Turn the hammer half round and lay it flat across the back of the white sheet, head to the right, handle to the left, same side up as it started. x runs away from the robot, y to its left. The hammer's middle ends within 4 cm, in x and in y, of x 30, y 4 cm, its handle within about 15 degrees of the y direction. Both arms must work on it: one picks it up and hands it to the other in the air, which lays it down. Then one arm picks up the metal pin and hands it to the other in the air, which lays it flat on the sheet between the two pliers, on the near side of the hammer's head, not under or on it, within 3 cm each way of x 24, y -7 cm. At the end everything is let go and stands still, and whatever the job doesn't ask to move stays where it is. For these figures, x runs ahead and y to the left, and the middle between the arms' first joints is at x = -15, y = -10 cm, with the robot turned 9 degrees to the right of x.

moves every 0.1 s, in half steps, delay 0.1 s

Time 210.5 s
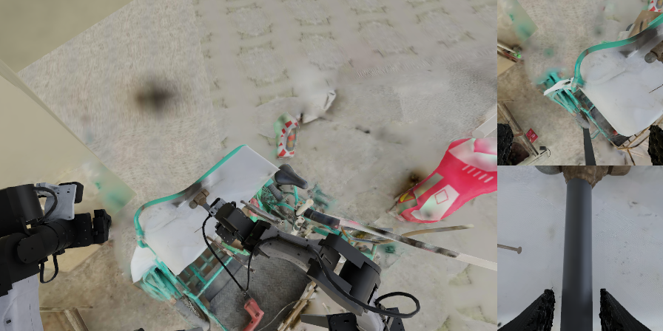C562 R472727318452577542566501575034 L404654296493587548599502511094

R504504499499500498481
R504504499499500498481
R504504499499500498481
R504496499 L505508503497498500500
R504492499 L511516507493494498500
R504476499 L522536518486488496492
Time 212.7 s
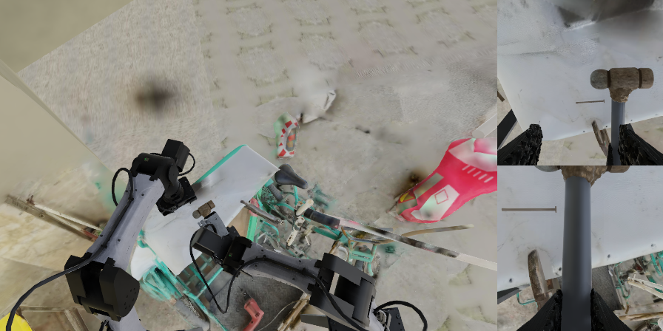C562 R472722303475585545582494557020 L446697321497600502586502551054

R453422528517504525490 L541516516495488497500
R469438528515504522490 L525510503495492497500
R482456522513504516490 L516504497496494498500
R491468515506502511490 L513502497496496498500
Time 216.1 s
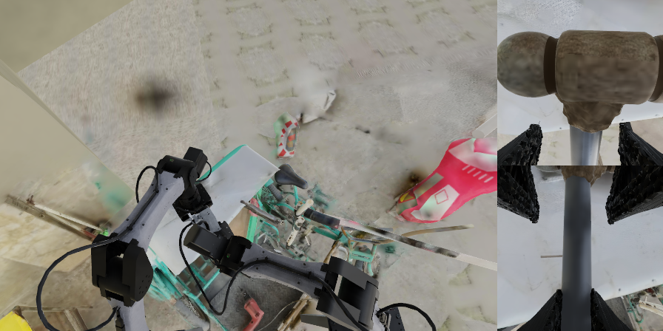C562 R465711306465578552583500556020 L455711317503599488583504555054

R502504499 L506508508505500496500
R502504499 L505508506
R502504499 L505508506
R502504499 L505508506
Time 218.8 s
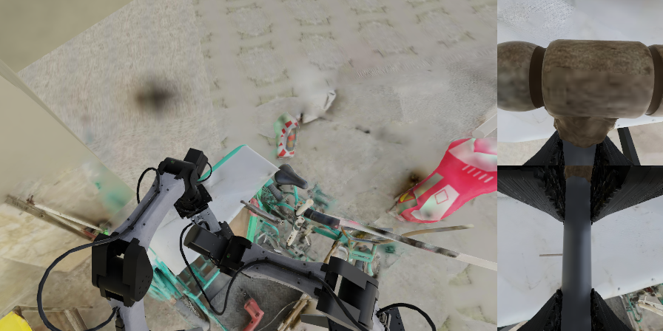C562 R465712306465578552583499556020 L456713318505599490583502556019

L501496502
L501496502
L501496502
L501496502
L501496502
L501496502
L501496502
R500498500500500500531
R500498500500500500531
R500498500500500500526
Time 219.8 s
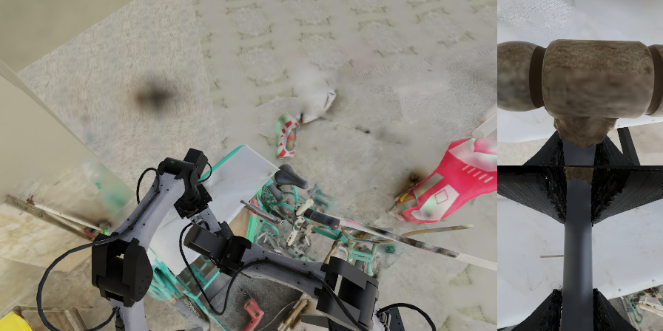C562 R464711306464577553583500556036 L456713318505599490583502556019

R512506496497500493500
R517500489495500491500
R520492484495500491500
R531474472495500491500
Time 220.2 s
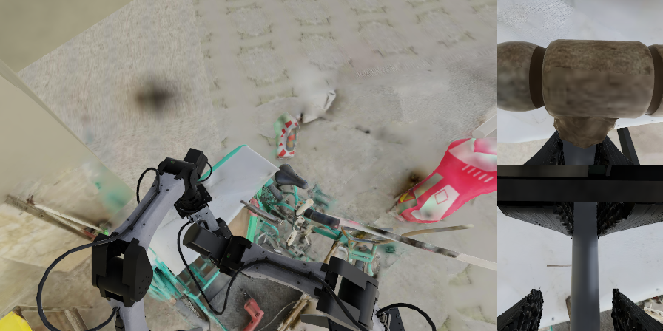C562 R463710307462575554583502556049 L456713318505599490583502556019

R541454465495502491500
R556446465489508493500 L500498503500506500490
R568454463482512494500 L499498506500512500490
R581480476472520497496 L499500511501528502490
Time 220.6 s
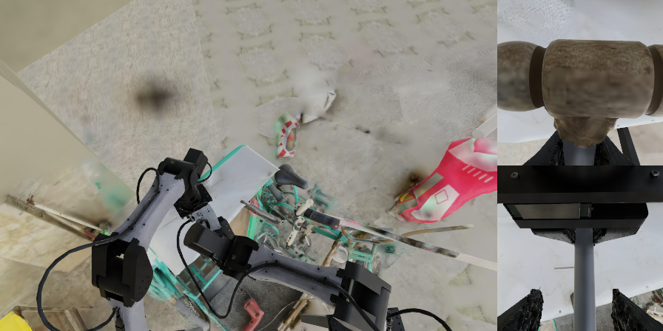C562 R464699305459573555583506555049 L456713318505599490583502555019

R591502488462526500500 L497502518503542500490
R597520496453530502494 L494508525501560502490
R605532503447534504500 L493518526498572504490
R604536498444534507495 L487530526495580507490
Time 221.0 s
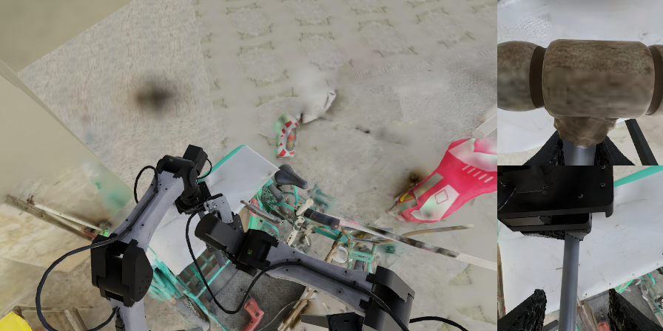C562 R472690308457573553588520543044 L457710322506600495592496538019

R599534489441532509500 L484540521492584509490
R594530486440532512495 L478542518492586512490
R591528486439532513500 L477538519493588511490
R587530481442530514500 L475536520494588512490
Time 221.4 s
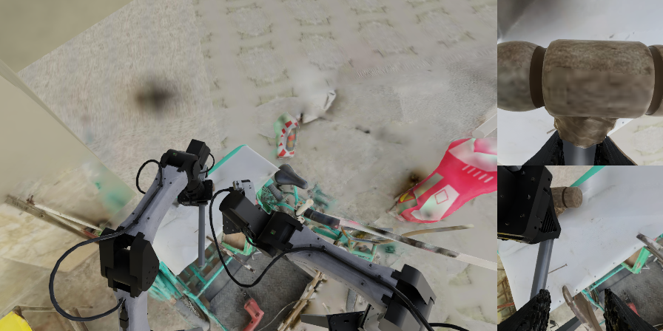C562 R484687314457577547590539520038 L458712327506600495600494500019

R582532478440528512500 L474536521494588512490
R567536469448520506500 L474538521496588514490
R552536463454514504500 L472540523496588514490
R536540456462506497500 L472540523496588514490
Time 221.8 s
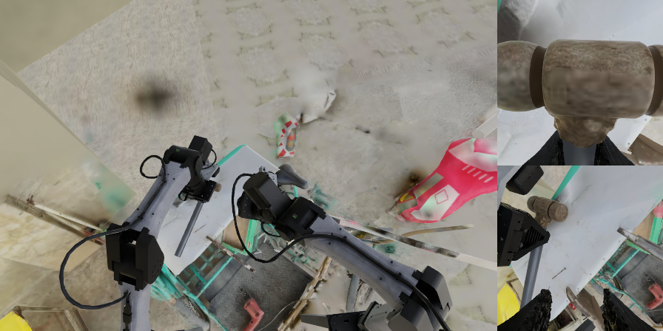C562 R493685318454579541586551499038 L458713331504600497591495459019

R529540453469500494500 L472538525496588514490
R529542456474498490500 L473538527496588514490
R529542459476498489500 L470540527496586514490
R530542461477498488500 L468546524494578515490
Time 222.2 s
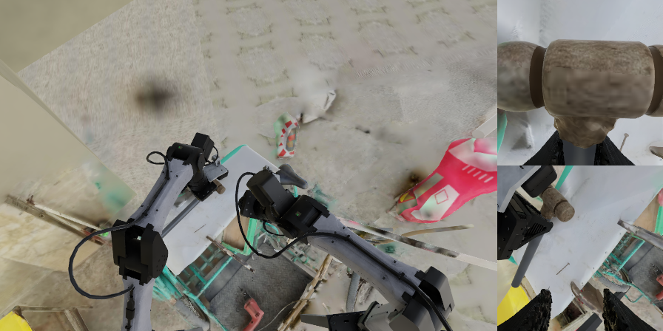C562 R493685317452579539584554494038 L459714335503600499570497429019

R530542461477498488500 L467552519494570515490
R528536465480498488500 L466562515494554515490
R521526475485500491500 L468568511494540515490
R515516483491500495500 L470572511496524514490
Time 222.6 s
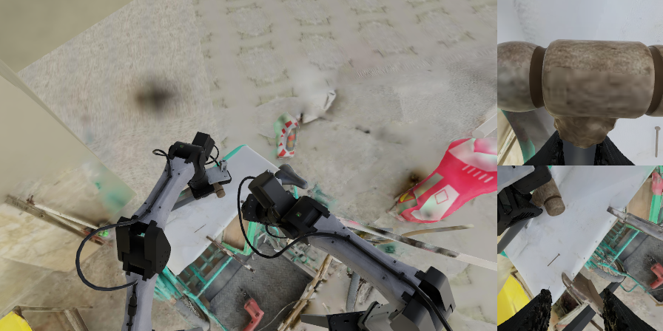C562 R495688314454582533585551492038 L459717338502600499542498409019

R508508491495500497500 L472580510496514514490
R505504496 L471582508496506514490
L471576508496502514490
L472566510497500513490
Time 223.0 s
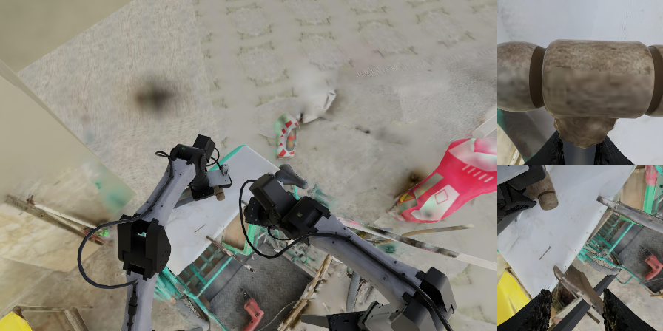C562 R497690312456585529587549490038 L458721338502600498532498405019

R498498504 L472558510497500513490
R497498503 L472552507497500513490
R497498503 L471550505496500514490
R497498503 L470550504496500514490
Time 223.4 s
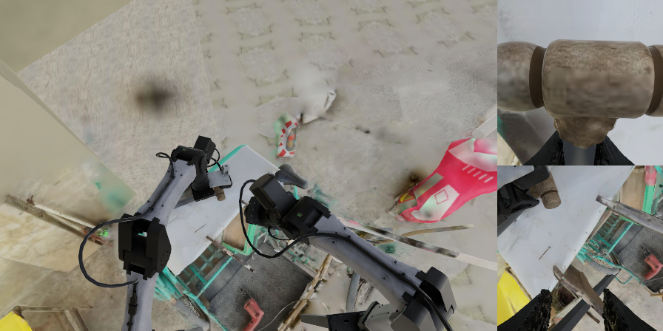C562 R497690312456585529587548490038 L459723338502600499532499405019

R497498503 L470550504496500514490
R497498503 L474544503494500512490
L480530501496500508490
R497498503 L491512502
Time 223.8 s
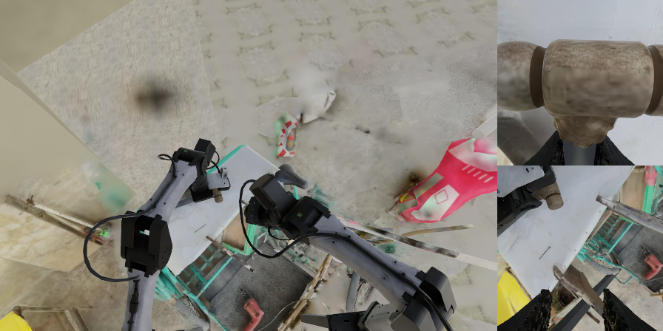C562 R497690312456585529587548490038 L455728339496600498532499405019

hold
L504500499
L506500501
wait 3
L503498500502500499529
L503498500502500499529
L503496500500500500523
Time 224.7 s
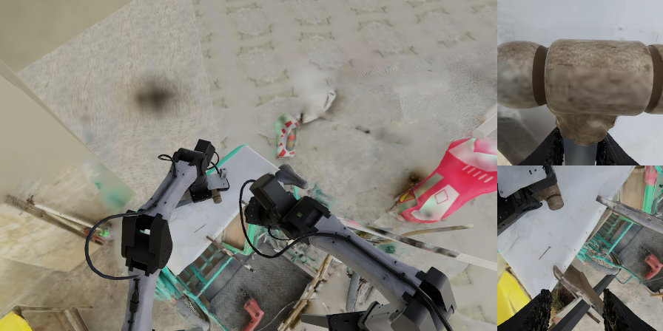C562 R497690312456585529587549490038 L454729339495600498532500405035

L504496492
L501490492496500498500
L501484492497500497500
L500468490499500493500
L497450490500500490500
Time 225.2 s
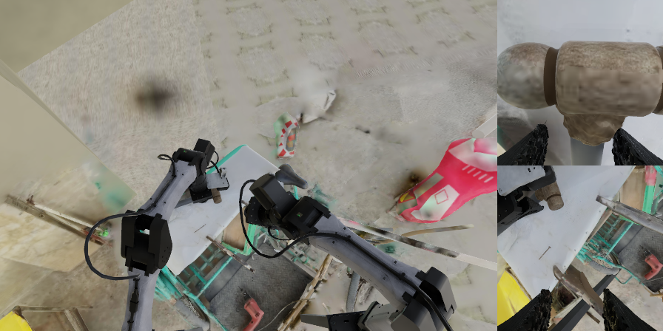C562 R497690312456585529587549490038 L454729340495600499532501405046

L496430485502498486500
L498412481502498483500
L503412459502490483500
L511424437499484486500
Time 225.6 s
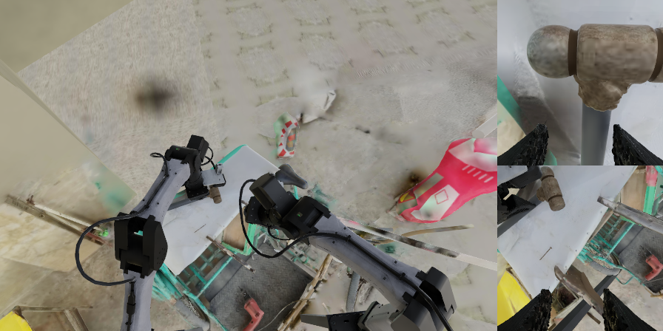C562 R497690312456585530587549490038 L452722341500600502533502405046

L522450406496472488489
L532470397498458491489
L538484397502452493488
L549486411505452493493
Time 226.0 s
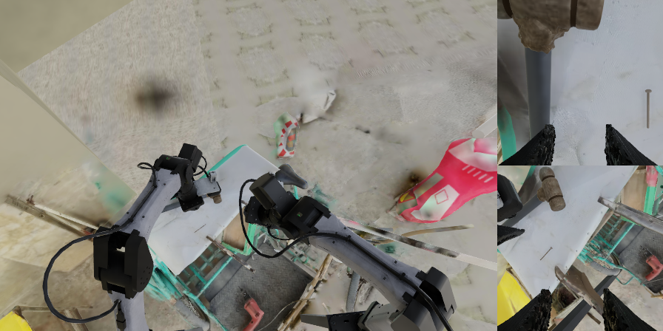C562 R497690312456585530587549490038 L451717325501600498544498410035

L545486441508458494494
L535486464509464495500
L523486487509472495500
L516486495506482495500
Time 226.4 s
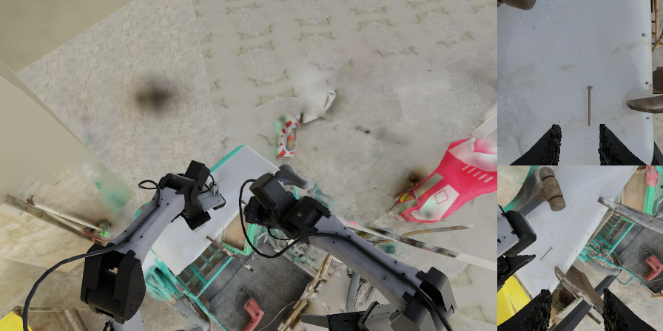C562 R497690312456585530587549490038 L455717315501600499556499417029

L514484502506488495500
L513484500505492496500
L512484498505494496500
L510484497505494496500
